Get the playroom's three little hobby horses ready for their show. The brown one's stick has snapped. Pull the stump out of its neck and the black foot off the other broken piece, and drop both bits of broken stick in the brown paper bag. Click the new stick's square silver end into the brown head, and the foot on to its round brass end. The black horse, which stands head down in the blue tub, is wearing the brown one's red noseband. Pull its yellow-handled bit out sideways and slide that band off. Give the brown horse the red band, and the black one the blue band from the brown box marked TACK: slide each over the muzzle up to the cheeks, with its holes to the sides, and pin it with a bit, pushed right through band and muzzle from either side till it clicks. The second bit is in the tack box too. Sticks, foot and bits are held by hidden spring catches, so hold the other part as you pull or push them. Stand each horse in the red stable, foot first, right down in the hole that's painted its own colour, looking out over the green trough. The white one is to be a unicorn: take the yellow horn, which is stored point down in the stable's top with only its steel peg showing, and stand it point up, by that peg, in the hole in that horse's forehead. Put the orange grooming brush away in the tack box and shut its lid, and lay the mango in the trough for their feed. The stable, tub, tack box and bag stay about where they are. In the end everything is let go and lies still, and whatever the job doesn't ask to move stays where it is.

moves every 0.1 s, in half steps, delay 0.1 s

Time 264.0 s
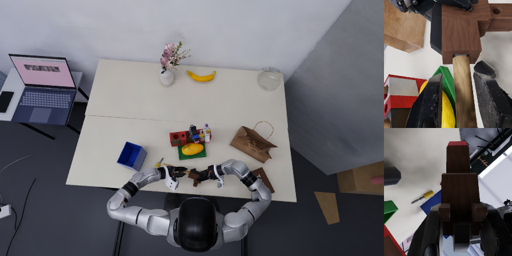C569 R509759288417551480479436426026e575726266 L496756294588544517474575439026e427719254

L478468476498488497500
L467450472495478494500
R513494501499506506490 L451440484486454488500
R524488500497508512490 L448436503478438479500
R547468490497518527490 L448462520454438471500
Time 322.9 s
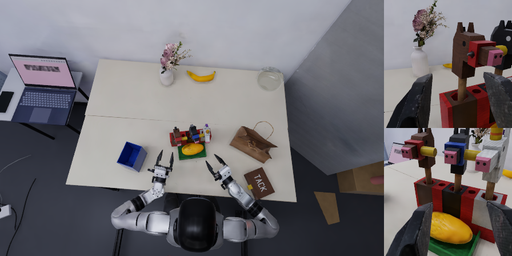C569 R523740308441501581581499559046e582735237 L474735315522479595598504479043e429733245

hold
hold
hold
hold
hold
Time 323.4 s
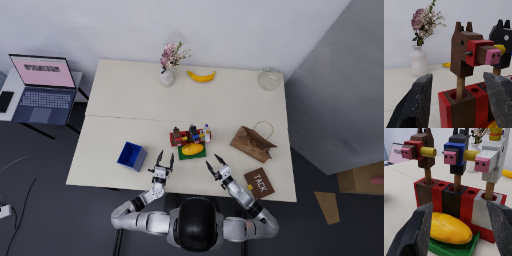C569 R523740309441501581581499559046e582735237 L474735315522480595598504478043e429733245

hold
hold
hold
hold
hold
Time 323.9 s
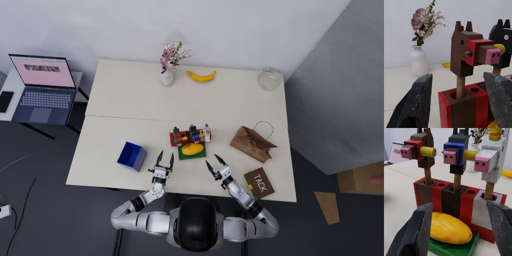C569 R523740309441501581581499559046e582735237 L474735315522480595598504478043e429733245

hold
hold
hold
hold
hold
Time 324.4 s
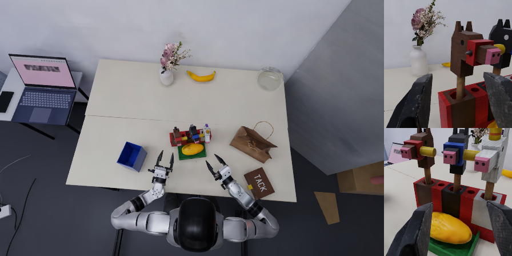C569 R523740309441501581581499559046e582735237 L474735315522480595598504478043e429733245

done
